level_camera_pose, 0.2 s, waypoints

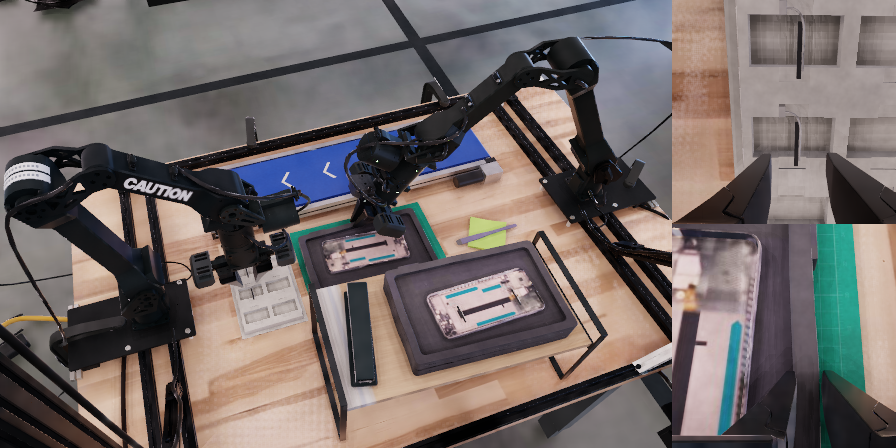R 41 859 650, -54 82 -16, -30 -1 95, 11. L -164 841 499, 0 100 0, 95 0 31, 23. Camera 894, 0 80 60, 100 0 0
R510715413446582484470499595011 L459710375500600500595500531023

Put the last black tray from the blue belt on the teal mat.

R511715413446582484471499596023
